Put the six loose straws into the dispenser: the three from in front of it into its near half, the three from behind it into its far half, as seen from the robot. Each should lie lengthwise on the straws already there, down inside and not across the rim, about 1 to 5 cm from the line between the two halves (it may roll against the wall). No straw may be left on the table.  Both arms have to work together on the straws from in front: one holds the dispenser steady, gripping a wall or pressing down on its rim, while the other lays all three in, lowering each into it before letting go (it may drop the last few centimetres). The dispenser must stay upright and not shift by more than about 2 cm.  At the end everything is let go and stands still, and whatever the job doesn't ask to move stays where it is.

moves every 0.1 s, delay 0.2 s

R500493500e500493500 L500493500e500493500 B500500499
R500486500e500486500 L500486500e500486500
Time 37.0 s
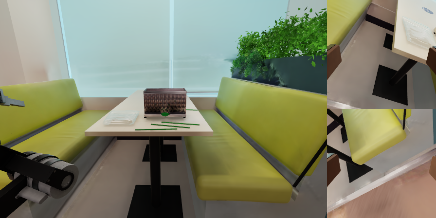C515 R636525302497563577582546465075e700531247 L387528356499536593594469513075e412562336 E500515

R500484500e501482500 L500484500e500483500
R500482500e501480500 L500482500e500482500
R500481500e500481500 L500482500e500482500
R500483500e502481500 L500483500e500483500
R500482500e502480500 L500482500e500481500
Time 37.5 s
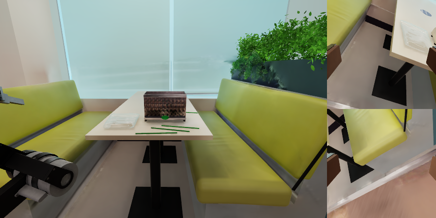C514 R636525301497563577582546466074e701532247 L386527353498536593594469514075e411562333 E500515

R500482500e501481500 L500482500e500482500
R499483500e502480500 L500483499e500483500
R500481500e502479501 L501482500e500482500
R500481500e501480501 L501482500e500482500
R500483500e502481500 L500483500e500483500
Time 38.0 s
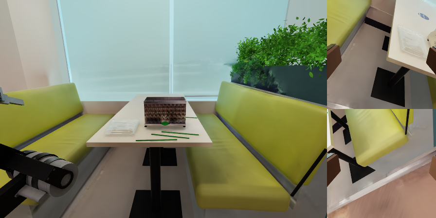C515 R637522303498563577582546465074e701529247 L388524357499536593594469513075e413560337 E500515

R500482500e502479500 L500482500e500481500
R500482500e501480500 L500482500e500482500
R500481500e501481500 L500482500e500482500
R500483500e502481500 L500484500e501483500
R500482500e502480500 L500482500e501482500
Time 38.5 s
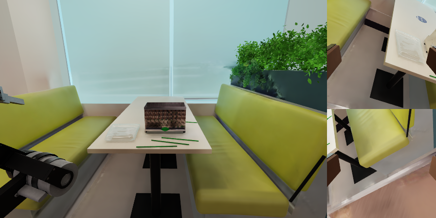C515 R638523303498563577582546465074e702530248 L389525358499536593594468513075e414560337 E500515

R500482500e501481500 L500482500e500481500
R500483500e502481500 L500483500e500483501
R500481500e502479501 L500482500e500481501
R500481500e501480501 L500482500e500482500
R499483500e502481500 L500483499e500483501
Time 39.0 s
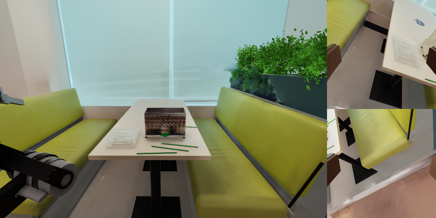C515 R637521303498563577581546464075e701529247 L388524359500536593594469513075e413559338 E500515

R500482500e502479500 L500482500e500481501
R500483500e504480500 L500483500e500483501
R500482500e503478500 L501482500e500481501
R500482500e503479500 L501482500e500482501
R500481500e502480501 L500482500e500482500
